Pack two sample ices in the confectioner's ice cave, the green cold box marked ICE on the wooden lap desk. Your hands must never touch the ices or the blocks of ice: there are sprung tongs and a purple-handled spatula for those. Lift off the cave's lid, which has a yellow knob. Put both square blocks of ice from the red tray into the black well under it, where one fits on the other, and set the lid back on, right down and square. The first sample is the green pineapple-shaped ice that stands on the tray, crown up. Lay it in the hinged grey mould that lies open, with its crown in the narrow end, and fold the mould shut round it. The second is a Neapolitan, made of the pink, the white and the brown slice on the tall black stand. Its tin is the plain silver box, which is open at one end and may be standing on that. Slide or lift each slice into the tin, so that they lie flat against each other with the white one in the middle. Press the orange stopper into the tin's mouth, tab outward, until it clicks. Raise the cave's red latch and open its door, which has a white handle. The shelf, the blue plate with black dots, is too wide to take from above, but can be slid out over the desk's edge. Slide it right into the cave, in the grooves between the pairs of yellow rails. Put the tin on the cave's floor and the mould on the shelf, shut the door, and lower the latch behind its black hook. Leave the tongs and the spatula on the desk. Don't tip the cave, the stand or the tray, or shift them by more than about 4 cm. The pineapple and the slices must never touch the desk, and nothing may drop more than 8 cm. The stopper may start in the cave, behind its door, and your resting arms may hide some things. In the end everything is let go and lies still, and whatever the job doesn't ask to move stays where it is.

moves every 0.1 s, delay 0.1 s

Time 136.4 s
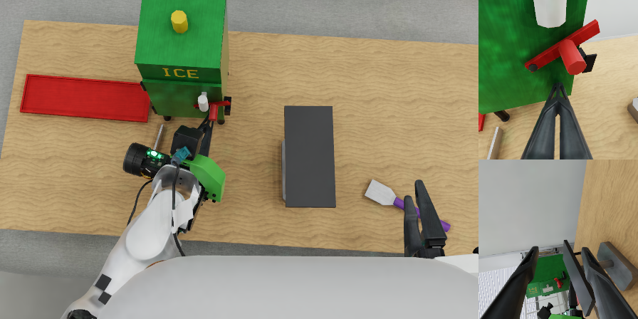C576 R551656281497525597500597475041e584637211 L489673312532526591595500467000e456653236

L498497493
L497499492
L498499493
L499500496
hold
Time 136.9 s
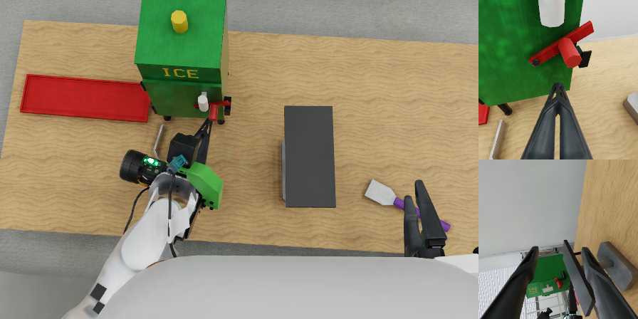C576 R551656281497525597500597475041e584637211 L488671309531525592595499468000e455653234

hold
hold
L498496493499499501500
L497492486499497502500
L500482488499490501500
L504474491498484501500
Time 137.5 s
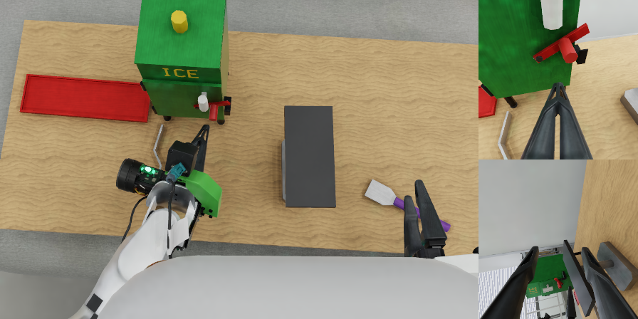C576 R551656281497525597500597475041e584637211 L487669306526527593596501473000e454654231

L508474496498486499500
L509479499498490498500
L506487508499494499500
L505495515499497499500e515498511
L502502514e512499508
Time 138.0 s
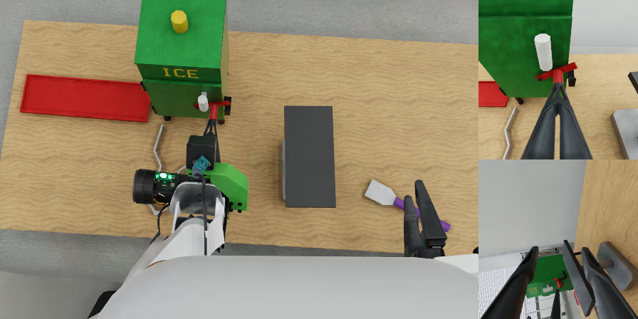C576 R551656281497525597500597475041e584637211 L490659306508530595600501492000e460654232

L501505510
L500508506
L500509502
L500509501
L500510500
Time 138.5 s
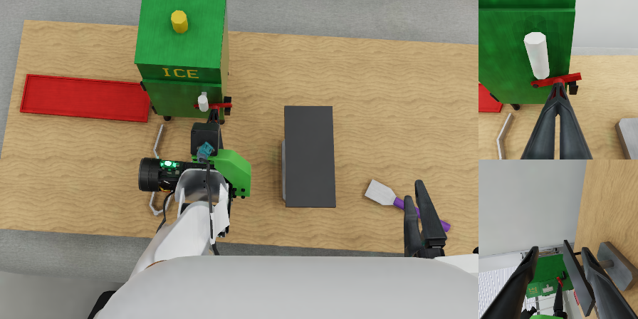C576 R551656281497525597500597475041e584637211 L491663310507531595600500493000e463654234

L500506500
hold
hold
hold
L500496497
L500492495
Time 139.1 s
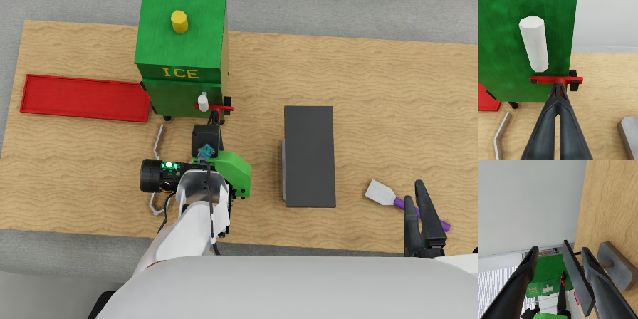C576 R551656281497525597500597475041e584637211 L491664310507531595600500493000e463654233

L499487481501500500514
L499486468501500500507
L499489462500500500535
L499490462500500500531
L499494471500501500522e502500470
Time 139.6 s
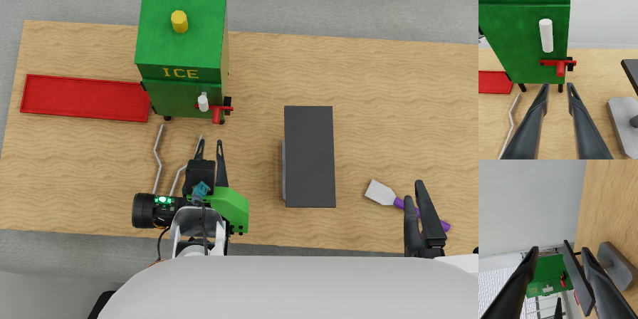C576 R551656281497525597500597475041e584637211 L490658296506531595600500493027e460655224

L499496481500501500506e506499476
L499497491
L500499498
hold
hold
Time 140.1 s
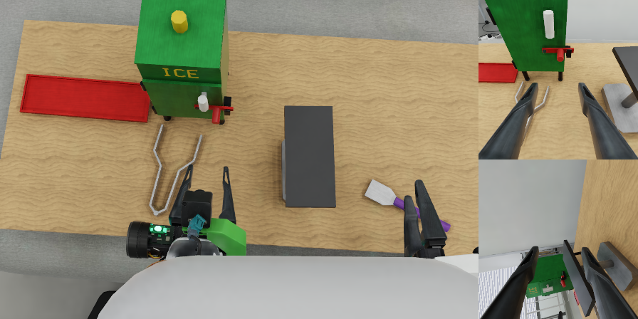C576 R551656281497525597500597475041e584637211 L489657290507531595600500493040e460655216

hold
hold
hold
hold
hold
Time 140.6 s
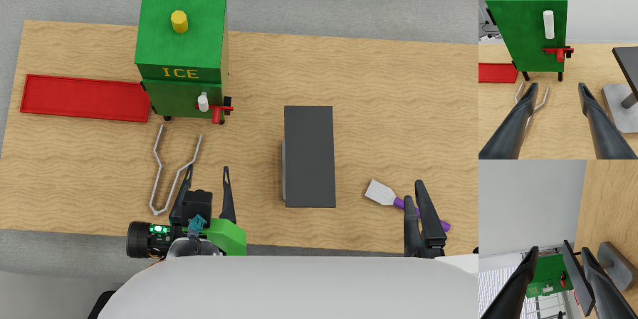C576 R551656281497525597500597475041e584637211 L489657290507531595600500493040e460655216

hold
hold
hold
hold
hold
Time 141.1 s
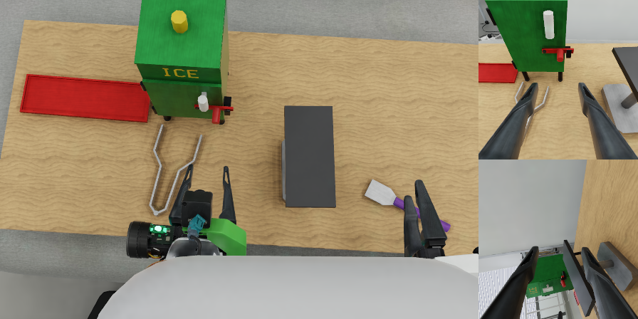C576 R551656281497525597500597475041e584637211 L489657290507531595600500493040e460655216

done
